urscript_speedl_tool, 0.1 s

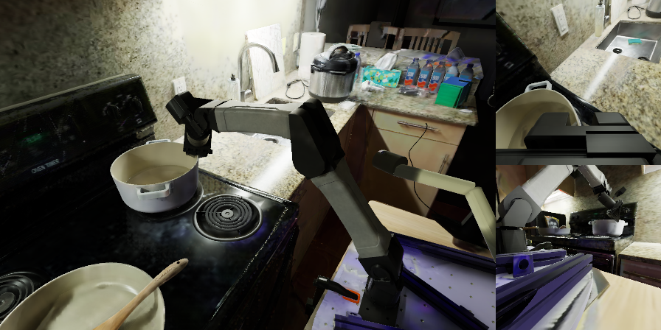R -155 461 745, -18 61 77, 98 17 10, 8. Camera 629, 0 55 83, 100 0 0

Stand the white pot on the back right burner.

speedl(in_tool([0.002, -0.004, -0.003, 0.00, 0.03, 0.00]), a=5)
rq_move(255)
